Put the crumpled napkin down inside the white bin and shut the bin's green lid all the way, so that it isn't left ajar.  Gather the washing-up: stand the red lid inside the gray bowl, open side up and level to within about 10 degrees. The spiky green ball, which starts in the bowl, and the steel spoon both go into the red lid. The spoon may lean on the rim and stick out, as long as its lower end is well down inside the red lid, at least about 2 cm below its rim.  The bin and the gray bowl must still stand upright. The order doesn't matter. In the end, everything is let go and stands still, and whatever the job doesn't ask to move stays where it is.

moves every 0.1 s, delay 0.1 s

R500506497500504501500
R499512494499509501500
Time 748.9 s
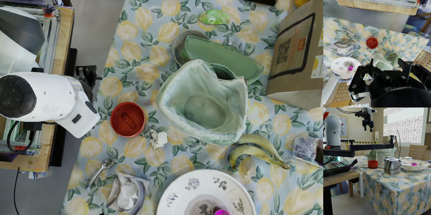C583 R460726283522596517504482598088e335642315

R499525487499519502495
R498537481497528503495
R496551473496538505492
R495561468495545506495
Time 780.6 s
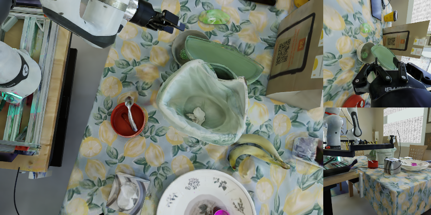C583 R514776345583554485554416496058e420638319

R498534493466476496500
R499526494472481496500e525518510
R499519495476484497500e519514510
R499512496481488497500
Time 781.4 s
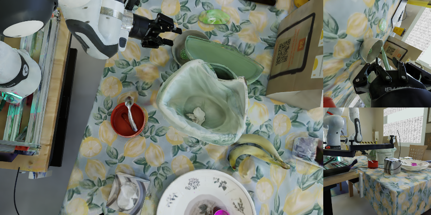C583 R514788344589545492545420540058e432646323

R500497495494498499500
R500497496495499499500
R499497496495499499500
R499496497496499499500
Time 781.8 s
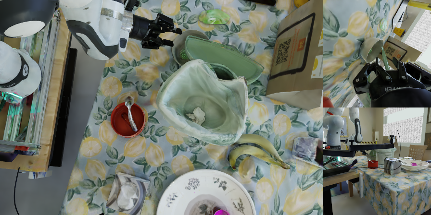C583 R514789344589545492544421543058e432646323

R499496496496499499500
R499497496496499499500
R499497496496499499500
R499497496496499499500
R499497496496499499500
R499497496496499499500
R499497497497500499500
R499497497
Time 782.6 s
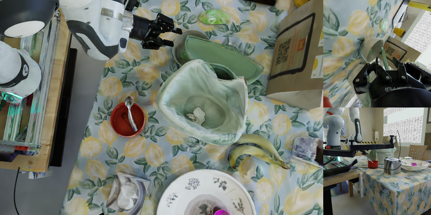C583 R514788344589545492543422545058e432646323

R498498498
R498498498
R498498498
R498498498
R498498498
R498498498
R498498498
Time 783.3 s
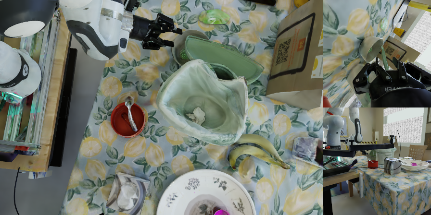C583 R514788344589544492543422546058e432646323

R498498499
R499498499
R499498500
R500498500
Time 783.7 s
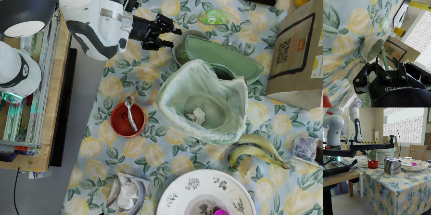C583 R514788343589544491543422546058e432646323

R500498500
R500498500
R500498500
R500498500
R500498500
R506501500
R513504500
R523509500
R533514499
R538521498
R541526499
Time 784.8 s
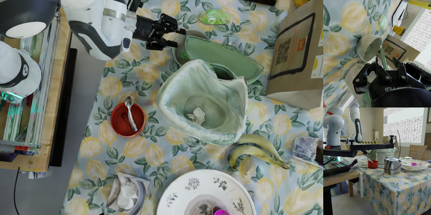C583 R518787343590542490542421546058e433647323

R534520503503501500500
R527512506505503498500
R520503509507504496495e510511507
R515495509508506494495e505507509
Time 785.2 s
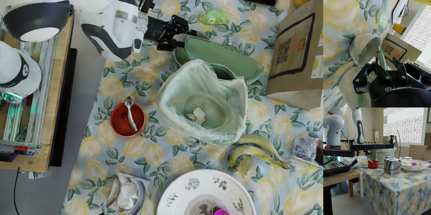C583 R527789343591540489541420544057e438651323

R513489510510507492495
R512485510510507491500
R511479510513510488500
R511472509515512485500
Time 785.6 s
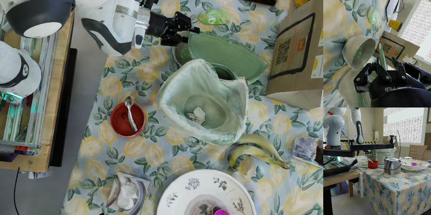C583 R529786345593534485537414536051e438652325

R509461509521518479494
R507453508526523475494
R504447505531526472495
R502444502534527471500
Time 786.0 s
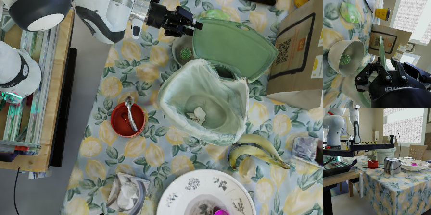C583 R531772346594517469520402509045e436651328

R501446496540525476500
R500448490545522481500e469473495
R498448483549520483495e459464487
R496448477551519484495
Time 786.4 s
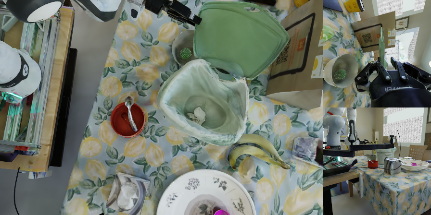C583 R529760346588512453499403474044e432648330

R491451471552518484500
R486456466552517483500
R481463461552515484500
R478468458553513485500
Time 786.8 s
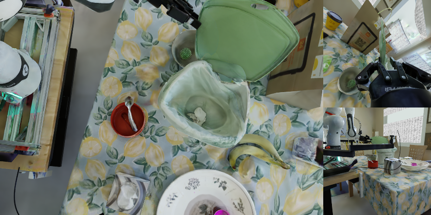C583 R528747339580524446477429434039e418638325

R474474454553513486500
R472477451553514486500
R473484453552517485500
R476489458551520484500
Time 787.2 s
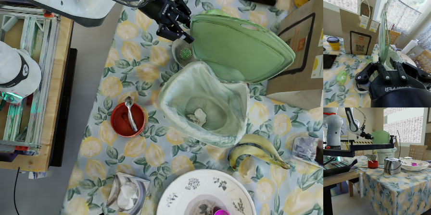C583 R522741327577540451459473413040e400630320

R479496460548522481500
R483501460546523478500
R484508457543523475514
R483514453542523473514
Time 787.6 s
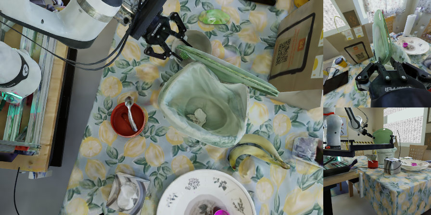C583 R516740312575547454438528427043e389628317

R483522454541522472517
R484527456540521471507
R487531463536519473507
R491536470533517475500
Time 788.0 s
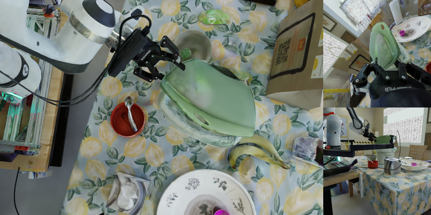C583 R510746298578543454438567459060e390628315

R491532482526513481500
R491527492520509486500
R486515502513505491500
R482505509508502494500
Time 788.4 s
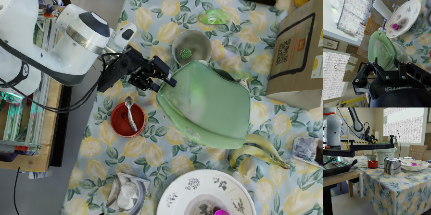C583 R505755293578542453446582482061e394628314

R481497513505500495500
R480492514503500496500
R482489512502500496500
R485489509502500496500
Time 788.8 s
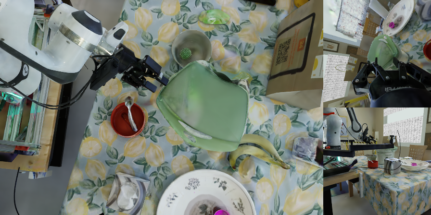C583 R499756296578542454446583485061e391628315

R490490506502500496500
R493491505502500496500
R497493504502500497500
R499494504502500497500
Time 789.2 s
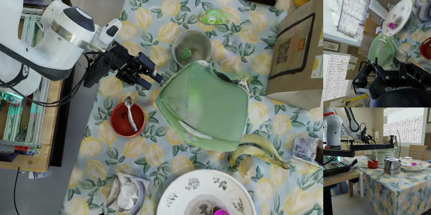C583 R496755297579541454447583484061e387628316

R500495503502500497500
R501496503502500498500
R501496503502500498500
R502496503502500498500
R502496503502500498500
R502496503502500498500
R502496503502500498500
R502496503502500498500
R502497503
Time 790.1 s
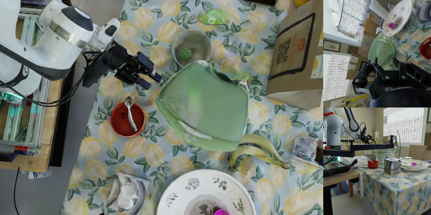C583 R496754297579541454448584484061e386628316

R501498503
R500499502
hold
hold
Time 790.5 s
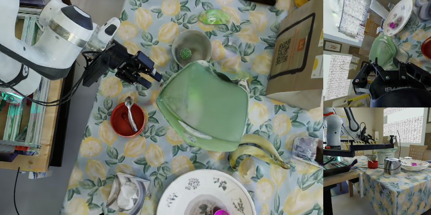C583 R496754298580540455449585485061e385628316

hold
R503503506501501502500
R506505512502501504500
R513510525502501509500
R521514535503501515500
R531521549504502521500
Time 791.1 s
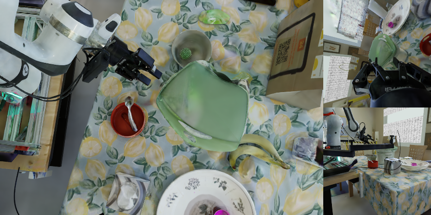C583 R496754302577544454445583489061e387628317

R539528560505502526500
R545534568507502530500
R548540572507502532500
R550543573508502533500
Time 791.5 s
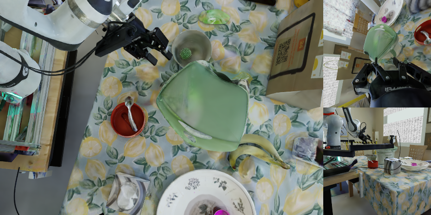C583 R503757317564561453429571495061e394629318

R550545573508501533500
R551547572508501533500
R551547570507502533500
R548558558507503537494
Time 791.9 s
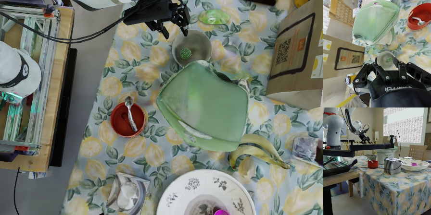C583 R515765342537583458410543504061e415636320

R545569549508504540494
R536577522508504539500
R528581500508504536500
R520574484507503529500
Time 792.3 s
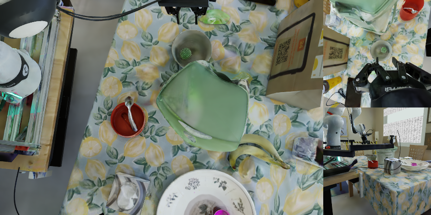C583 R522780352504593463401509511055e436650321

R514564476507503524500
R510548478505502518500
R507536483504501514500e526537493
R505526489503500511500
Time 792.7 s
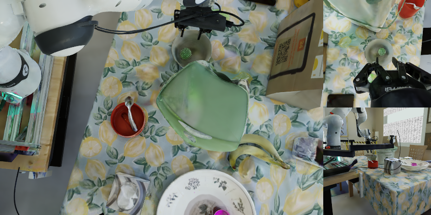C583 R524793346487594467401491514055e447662319

R504520491502500509500
R504517491501500507500
R504516490501500506500
R503514490501500505500
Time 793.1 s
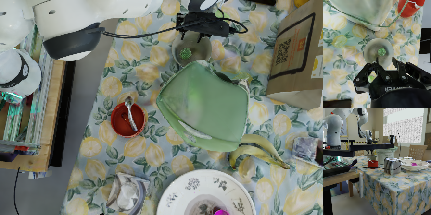C583 R524797346481593470402484514055e450666318

R503513490500500504500
R503512491500499504500
R503512491500499504500
R503512491500499503500
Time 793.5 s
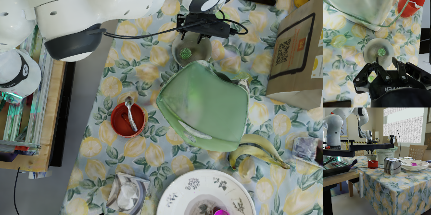C583 R524797345480593470402484514055e451667318

R503512491500500503500
R503512491500500503500
R503512491500500503500
R503512491500500503500
R503512491500500503500
R503511493500500503500
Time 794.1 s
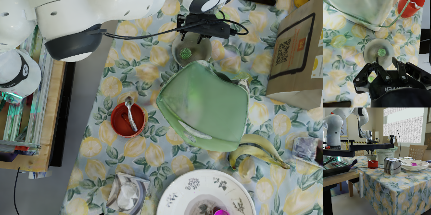C583 R524797345480593470402483514055e451667318

R503508496
R502504499
hold
hold
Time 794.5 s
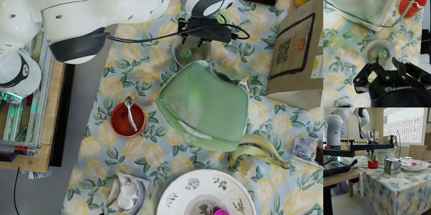C583 R525800343478593470403481514055e452670318

hold
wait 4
R498505499
R497511497
R495520494
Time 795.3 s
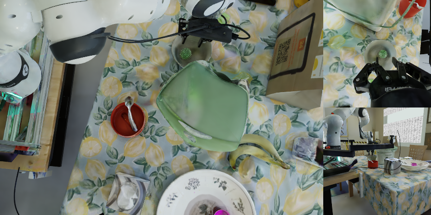C583 R525800343477593470403481514055e453671318

R494529492
R495534489
R496536489
R498532490500499497500
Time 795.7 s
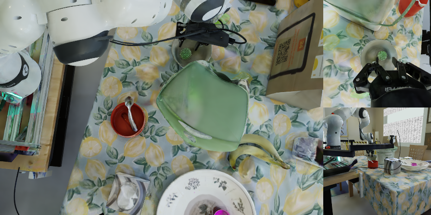C583 R522806341474592470404478515055e454673317

R499527492500499496500
R500520494500499496500
R501516495500499496500
R501511496500499496500
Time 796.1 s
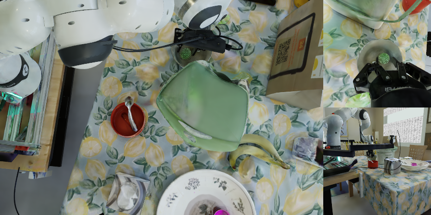C583 R521814339474592470404477514055e456676317

R502509496500499496500
R502507497500500496500
R502506497500500496500
R503505497500500496500
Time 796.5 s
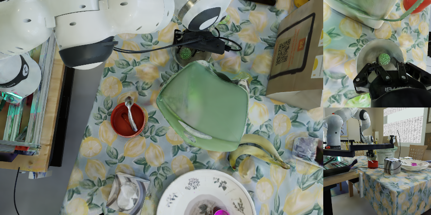C583 R521815339474592470404477514055e456677317

R503505497500500496500
R503505498500500496500
R503505498500500496500
R503505498500500496500
R503505498500500496500
R503505498500500496500
R501505498500500496500
R499503498
R498501499
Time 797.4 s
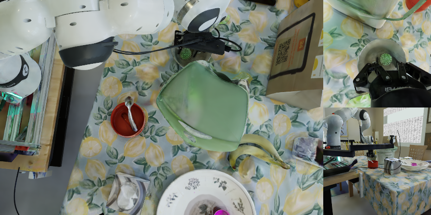C583 R522816339477592470403480514055e456677317

R498499499
R499498499
R499498498
R499498498
R499498498
R499498498
R499498499
R499497499
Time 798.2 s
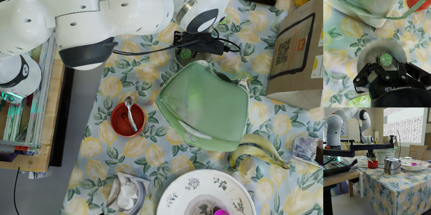C583 R522817338477593470403481514055e456677317

R499497499
R499497500
R499496500
R499496500500500500460
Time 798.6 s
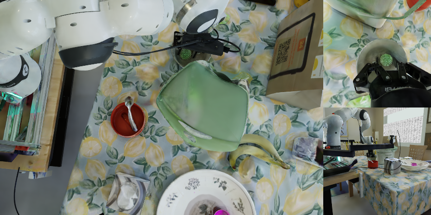C583 R522817338478593470403481514055e456677316

R499496500500500500460
R499496500500500500460
R499496500500500500460
R499497500500500500464
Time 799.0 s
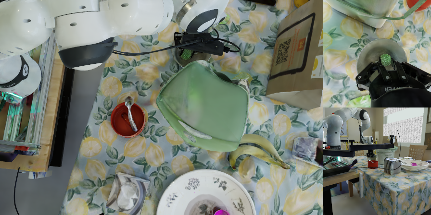C583 R522817338478593470403481514037e456677316

R499497500500500500464
R499497500500500500464
R499498500
hold
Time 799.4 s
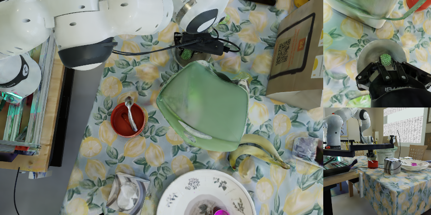C583 R522817338478593470403481514037e456677316

hold
hold
R502493503
R503487505
R507470510
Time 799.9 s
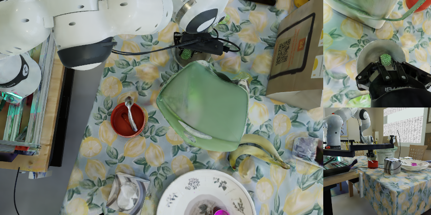C583 R522815339478593470403482514037e455675316

R510456514
R503439515499503501490
R497428516499507502490
R470438504500520499490
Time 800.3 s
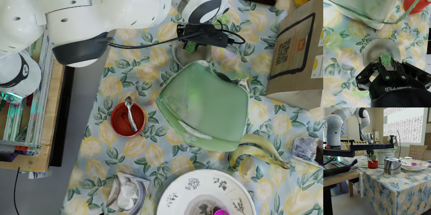C583 R525805342480593471402484514037e453670316

R444452491501532497490
R420468478502540495490
R409478471503543493490
R408483462502543492490
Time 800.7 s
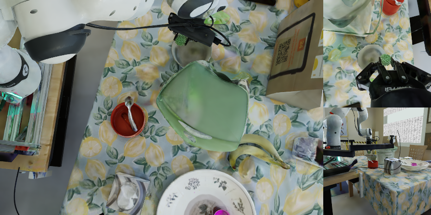C583 R513791342476595479410487542037e443656314

R410484456502542491490
R421488445501537492490
R432492436501532492490
R446495428501529492490
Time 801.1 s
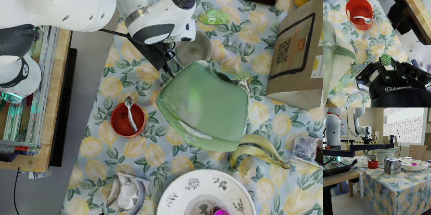C583 R486789326476597491437491577037e424640308

R456498424501528492490
R466499423501527492490
R473500424501526492490
R483500430501522493490
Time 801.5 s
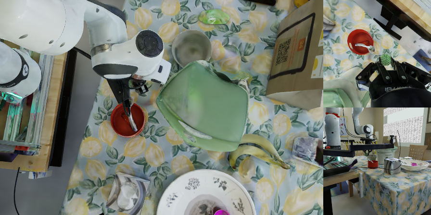C583 R472791302481598498462495592037e413634305

R490500435502518494490
R497502443502510496490
R502504448502504497490
R504514462
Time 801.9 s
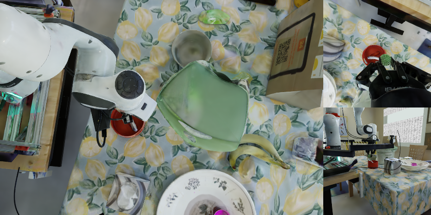C583 R466792283485599501478496597037e410634300

R505525473
R506536485501497500490
R506543492501497500490e543525479
R507543495e543526482
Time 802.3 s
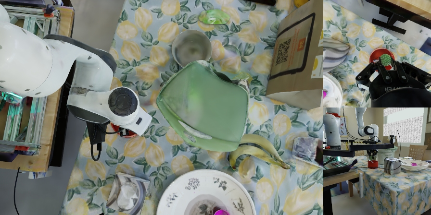C583 R464797277486599501478496598037e413636296

R509540497
R511532496
R513525494
R514518493
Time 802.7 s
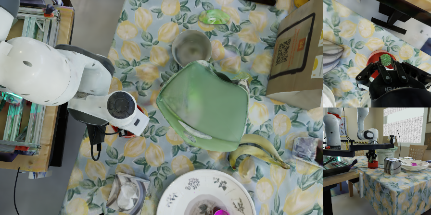C583 R462807278486599503478494597037e421641292

R514514492
R514511492499499500514
R513508492499499500514
R513507493499499500514
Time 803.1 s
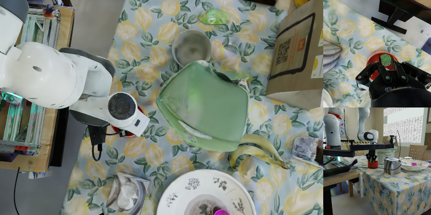C583 R462809278486599503478494597040e423642291

R513506493499499500506
R513506493
R513506493
R512506493
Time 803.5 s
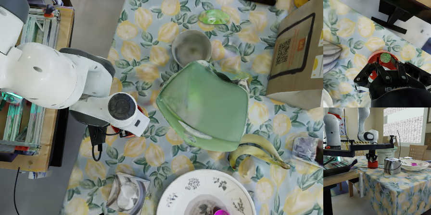C583 R463809278487599503478494597051e424643291

R512506493
R511506494
R509506495
R508505496
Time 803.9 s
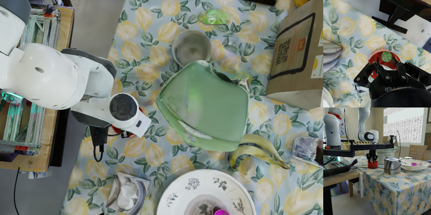C583 R464809277487599502478495597051e424643291

R507505496
R507505496
R507504496
R507504496
R507504496
R507504496
R507504496
R506504496
R504503497
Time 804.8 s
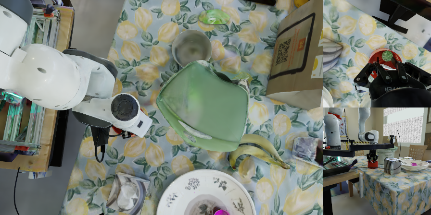C583 R465810277487599502477495597051e425643291

R502503498
R500502498
R500501498
hold
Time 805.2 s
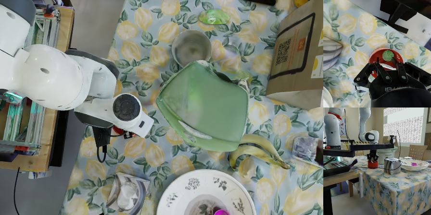C583 R466810277487599502477495597051e426644291

hold
hold
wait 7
R500493500
R501486500
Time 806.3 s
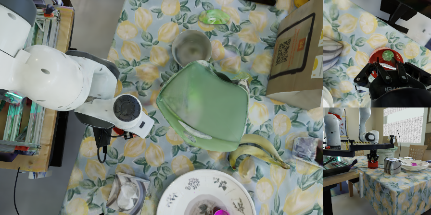C583 R466810276487599502477495597051e426644291

R503469500
R505452501
R503442506501494498500
R499438511501488496500
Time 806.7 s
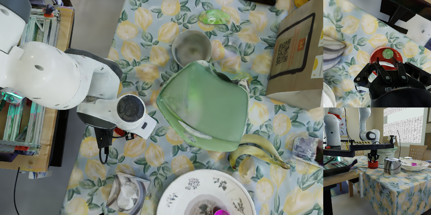C583 R468806275485599501477495597051e423642292

R486456521502475493490
R473475530502464490490
R467492532503461489488
R469501530502462488495
